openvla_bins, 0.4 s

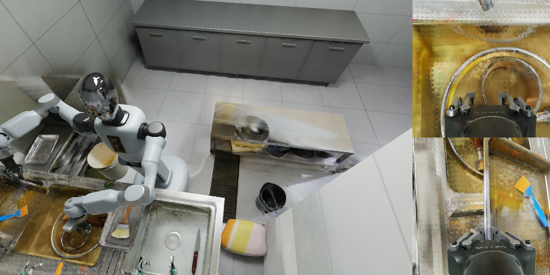R -1148 285 1220, 15 91 38, -22 41 -89, 13. L -731 579 1169, -25 76 60, -95 -31 0, 44. Camera 1266, 0 -54 -84

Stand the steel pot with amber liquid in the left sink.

128 128 128 128 128 128 0 124 147 139 128 128 128 111
